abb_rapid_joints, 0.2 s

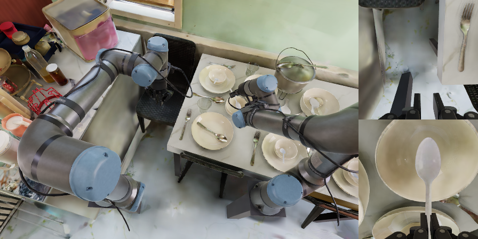R joints -62 -98 -131 -10 90 -181, 536 -248 110, 43 24 -87, -49 87 0, 7. L joints -105 -88 -103 -89 91 1, 375 149 233, -14 4 -99, -27 -96 0, 19. Camera -177 30 1049, 49 2 -87, 5 -100 0
T_ROB_R: MoveAbsJ [-61.7,-97.8,-130.9,-10.4,89.8,-181.3], vmax, fine, tool0;
T_ROB_R: g_MoveTo 6.7;
T_ROB_L: MoveAbsJ [-104.7,-87.7,-103.3,-88.6,90.8,0.6], vmax, fine, tool0;
T_ROB_L: g_MoveTo 18.6;

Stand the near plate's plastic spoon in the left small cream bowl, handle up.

T_ROB_R: MoveAbsJ [-61.7,-100.4,-133.3,-2.9,89.8,-181.3], vmax, fine, tool0;
T_ROB_R: g_MoveTo 0.0;
T_ROB_L: g_MoveTo 19.0;
